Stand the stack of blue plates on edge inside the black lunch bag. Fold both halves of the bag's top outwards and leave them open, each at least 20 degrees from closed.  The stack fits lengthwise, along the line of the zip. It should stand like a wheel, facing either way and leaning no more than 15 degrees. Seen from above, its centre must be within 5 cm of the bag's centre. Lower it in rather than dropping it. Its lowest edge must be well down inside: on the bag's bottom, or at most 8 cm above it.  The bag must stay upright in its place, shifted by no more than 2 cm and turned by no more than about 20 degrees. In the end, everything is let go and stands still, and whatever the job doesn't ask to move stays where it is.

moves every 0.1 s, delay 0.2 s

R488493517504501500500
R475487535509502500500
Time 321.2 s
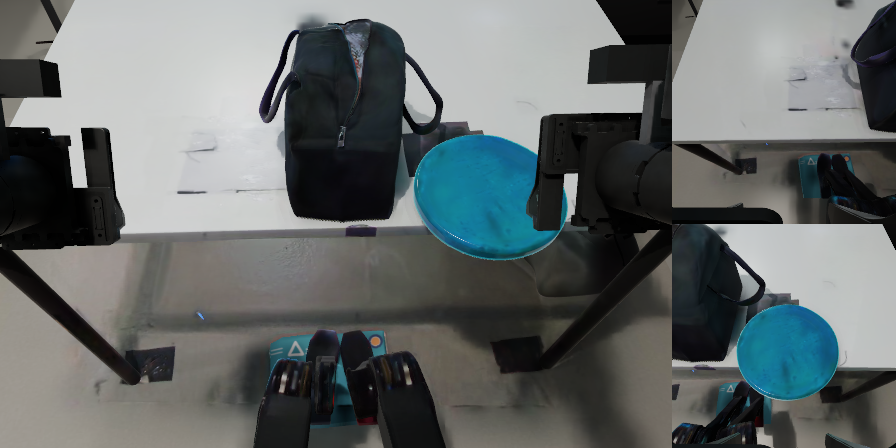C555 R558598326498567574600500502073 L435599325498567574600501501074

R465482551513503500500
R463483559514505501500
R467485561514507501500
R469483561515508501500
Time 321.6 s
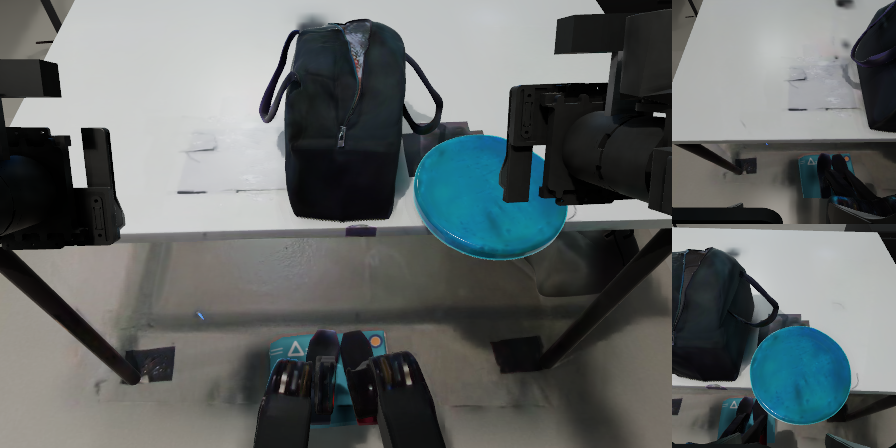C555 R548593337497559581600500504073 L435599325498567574600501501074

R470482560515508500500
R469482560515508500500
R471486559515508500500
R473491559514508500500
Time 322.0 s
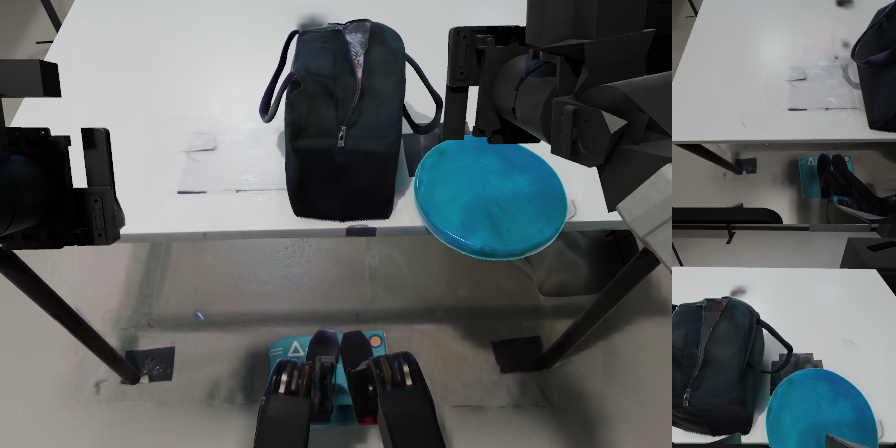C555 R537587355500546589600499501073 L435599325498567574600501501074

R476498558513508500500
R477501558512507500500
R478505557511507500500
R478507557511506499500
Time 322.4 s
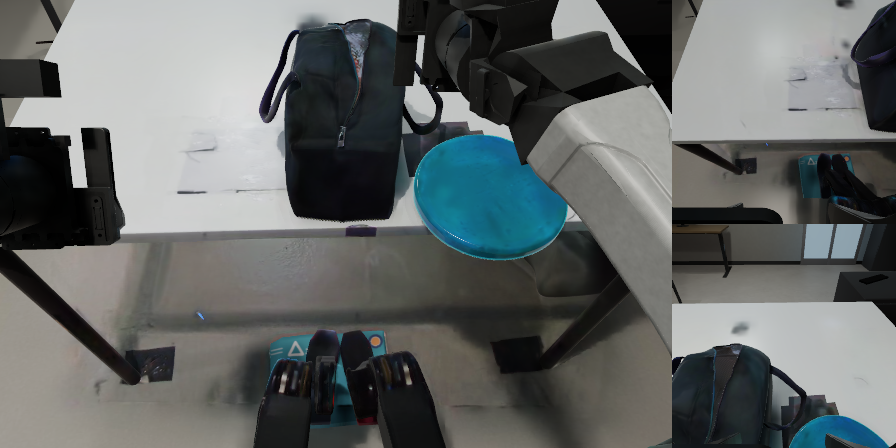C555 R529584371504535594600500496073 L435599325498567574600501501074

R479509555510506499500
R480512553509505498500
R485514545506504497500
R488515537503503497500
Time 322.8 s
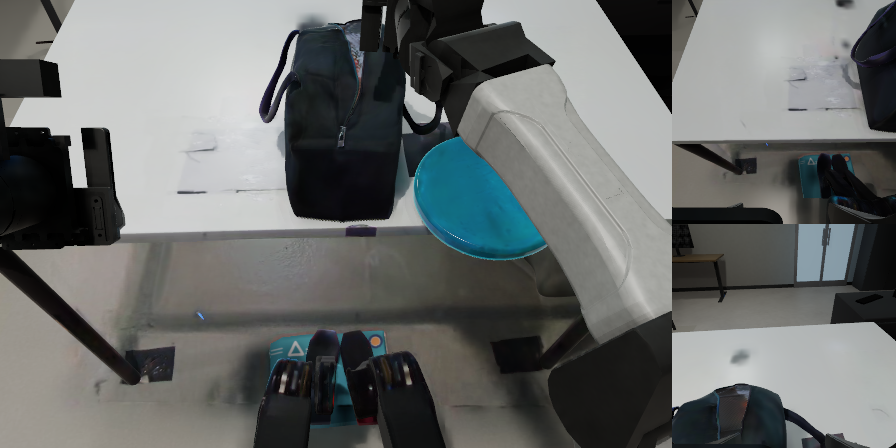C555 R521584391508522597600502491073 L435599325498567574600501501074

R494515522500502497500
R497516511497502497500
R500520502495501496500
R500523502494501495500
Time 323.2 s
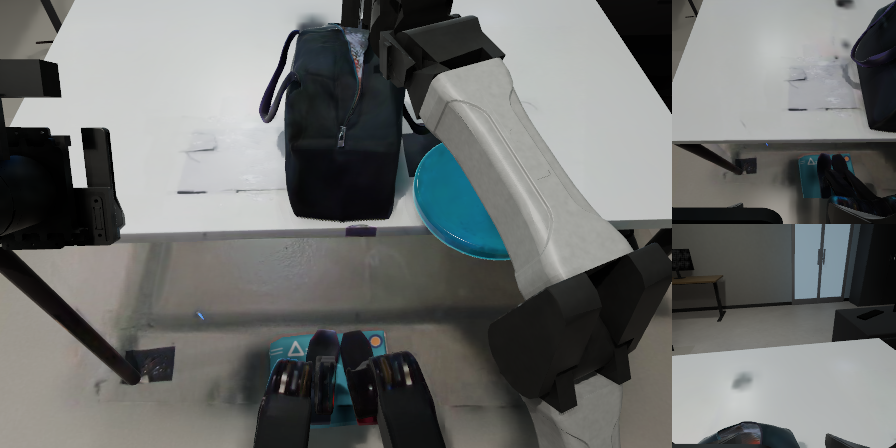C555 R518583400510515598599504490073 L435599325498567574600501501074

R500527503493501495500
R500526503493501495500
R500526503493501495500
R500526503494501496500
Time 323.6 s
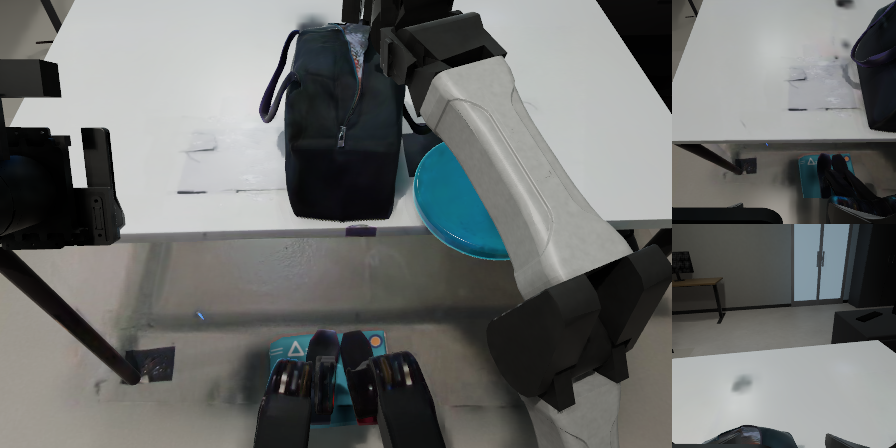C555 R519582400510514599599504489073 L435599325498567574600501501074

R499527503494501495500
R499528503493501495500
R499526503494501496500
R499525503494501496500
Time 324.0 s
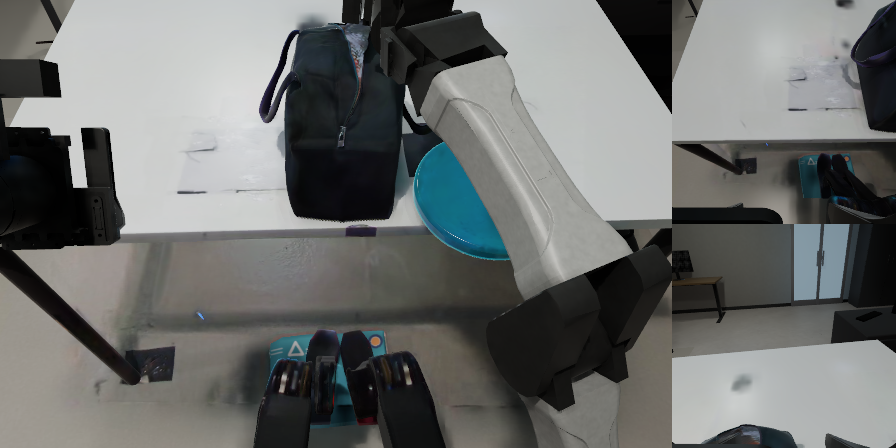C555 R519582399510514598599503489073 L435599325498567574600501501074

R499525503494501496500
R499525503494501496500
R499525503494501496500
R499525503494501496500
R499524503494500496500
R498522502495500496500
R499516501496500497500
R499509500
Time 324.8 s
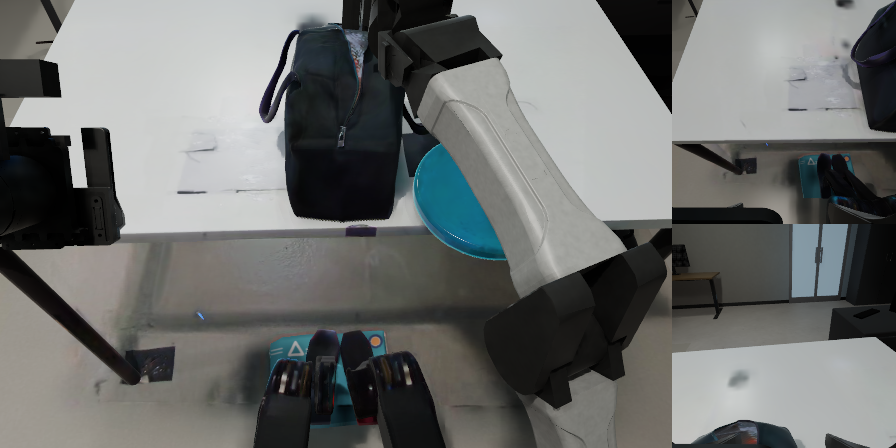C555 R519586400511517598599501488073 L435599325498567574600501501074

R499506500
R499505500
R499505500
R499505500
R500504500
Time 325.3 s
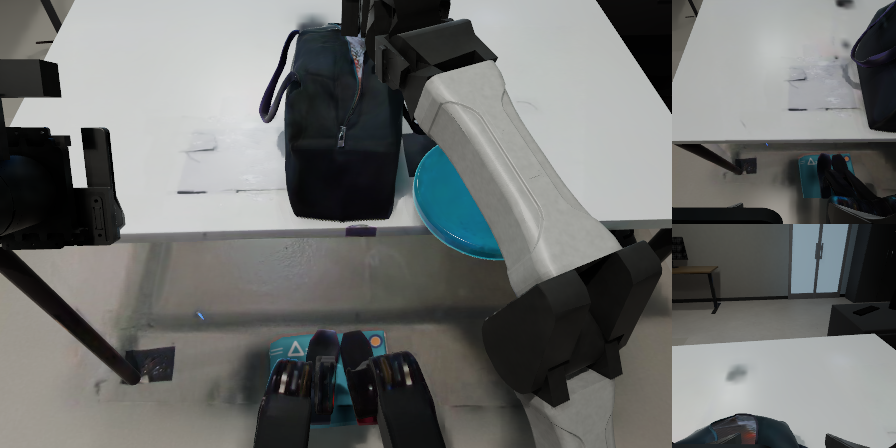C555 R519587400512518598599500488073 L435599325498567574600501501074

R499503500
R499503500
R498505499498500500500
R497508497
R495509496496499500500
R494510495496499500500
R495506495497499501500
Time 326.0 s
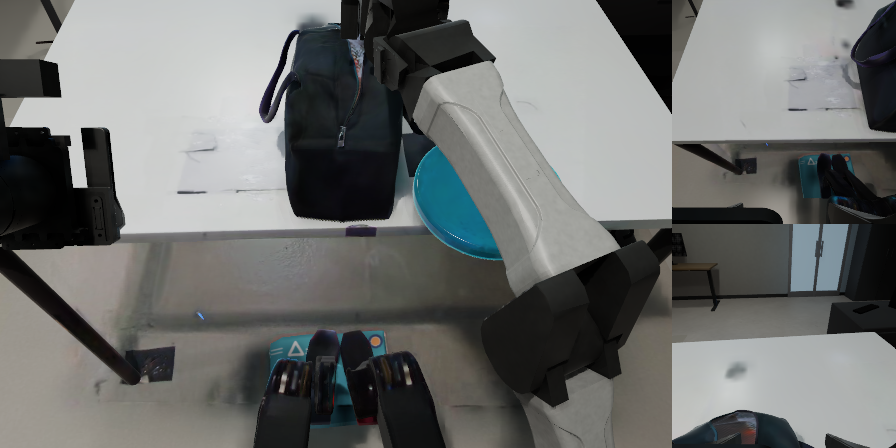C555 R518589400512520597599499488073 L435599325498567574600501501074

R496506496497500501500
R498508496496500502500
R499510495495500502500
R499509496496500502500
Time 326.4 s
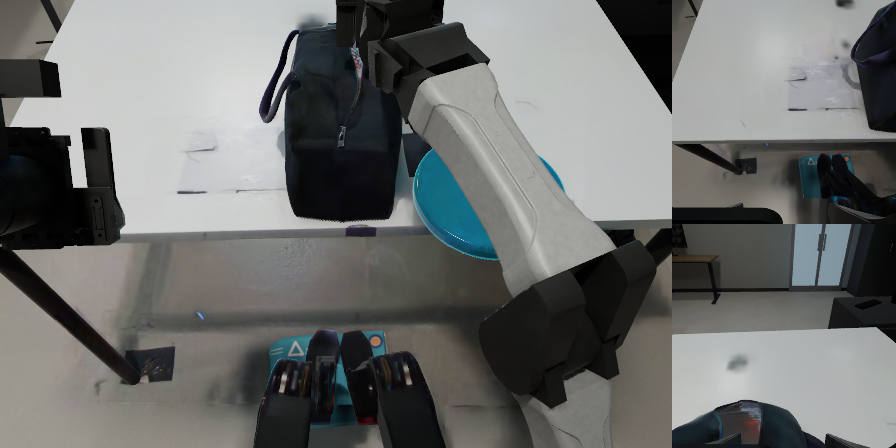C555 R517591398511523597599497489073 L435599325498567574600501501074

R499508496496500502500
R498509495496500502500
R498510495495500502500
R498510495495500503500
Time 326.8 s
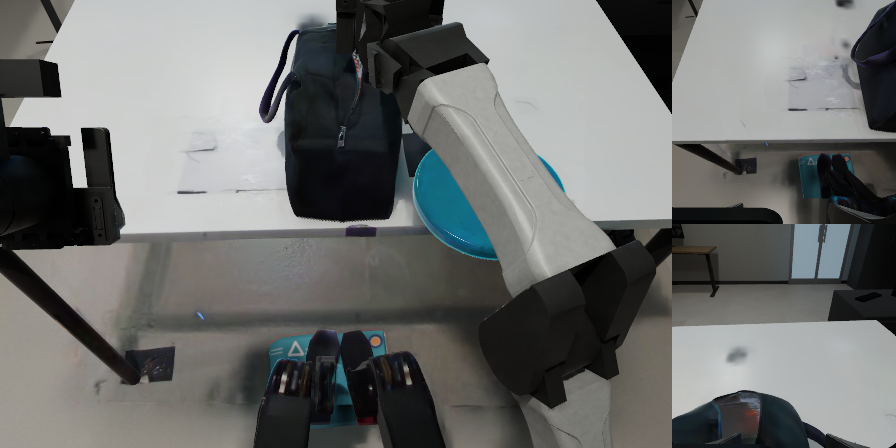C555 R517593397512527596599497489073 L435599325498567574600501501074

R498510494495500503500
R498510495495500503500
R497510495495499503500
R497509495495499502500
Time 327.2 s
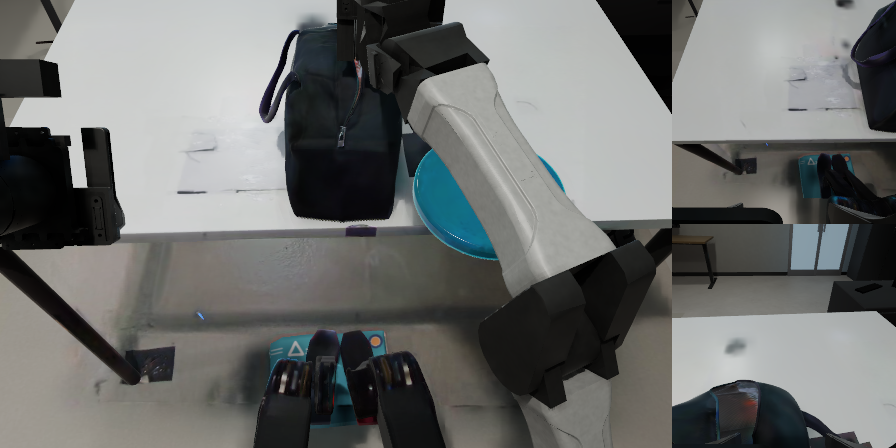C555 R518596396512531594599497488073 L435599325498567574600501501074

R496509495496499503500
R496509495496499503500
R496510494495499503500
R496512493494499502500
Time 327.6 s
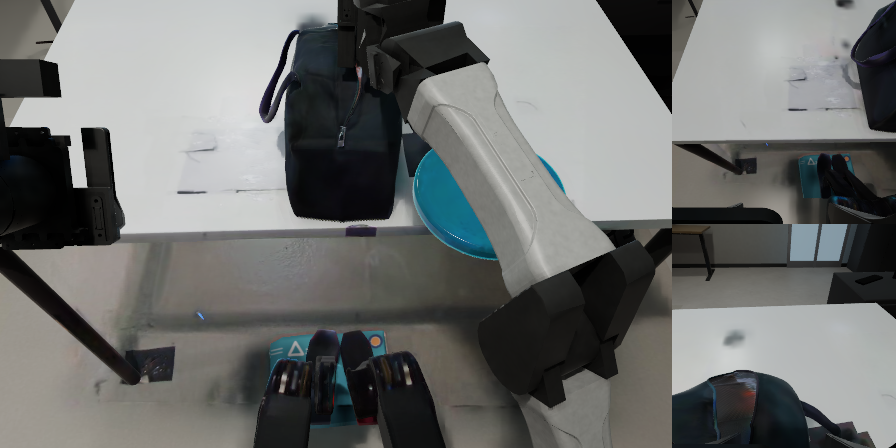C555 R518598395512534593599497488073 L435599325498567574600501501074

R496514491493498502500
R496516490492498501500
R500500500500500500500
R500500500
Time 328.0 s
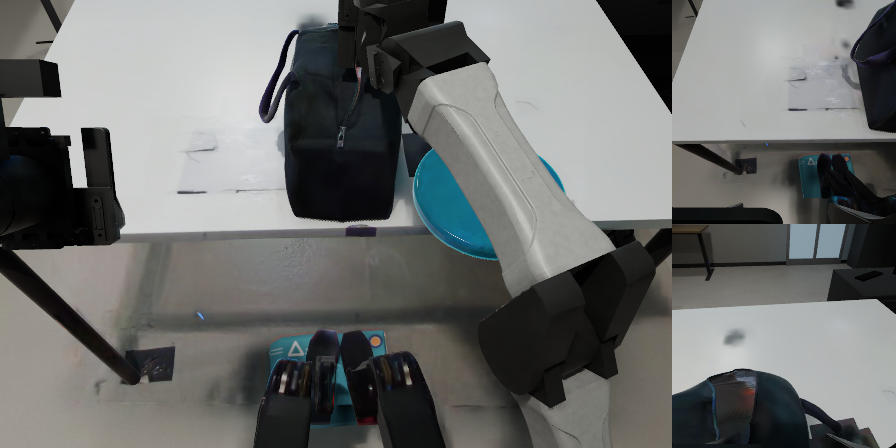C555 R518598395513535593599499487073 L435599325498567574600501501074

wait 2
R504500502
R508500503500501500500
R517496506502505500500
R524492508504508499500
R538489511506515502500
R548487513508520505500
R554494512507524514500
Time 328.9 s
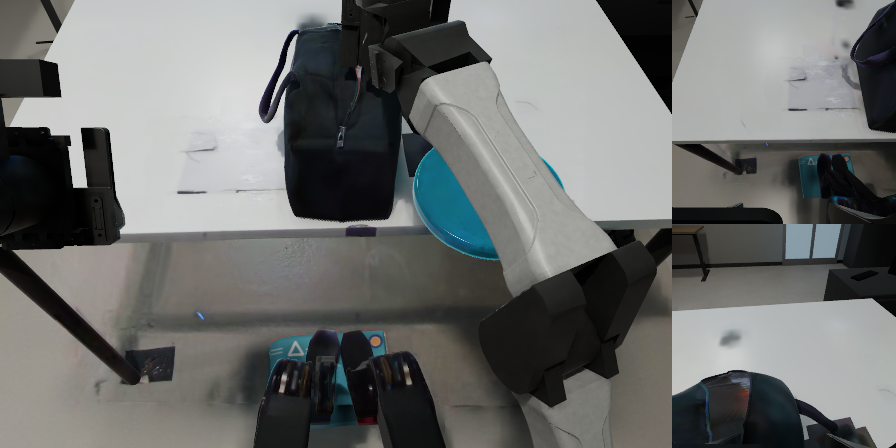C555 R520598395516535593599499484073 L435599325498567574600501501074

R556501511506526522500
R552512506503526530500
R546522501500524534500
R538532494494519535500
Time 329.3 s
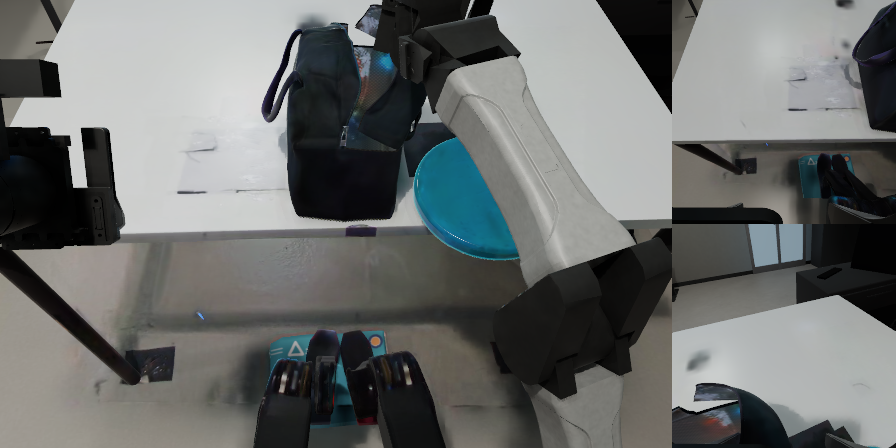C555 R534597398530533589593510465073 L435599325498567574600501501074

R530538489489514536500
R517527488491508527500
R506515490494504518500
R497505493497501511500
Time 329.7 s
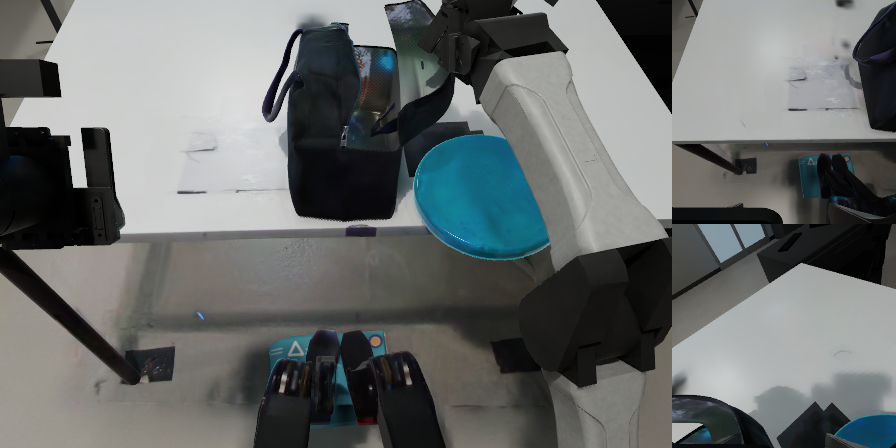C555 R549607397536549580575536445073 L435599325498567574600501501074

R494501495499500507500
R495498497500500505500
R496497498500500504500
R497497498500499503500
